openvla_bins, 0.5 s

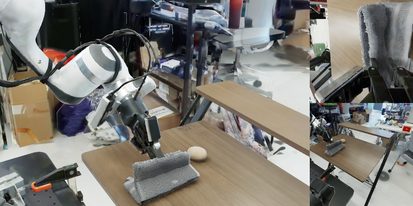R 5 136 991, 45 82 -36, -36 53 76, 21. Camera 592, 0 -92 -40

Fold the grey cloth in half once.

110 70 131 168 117 153 202
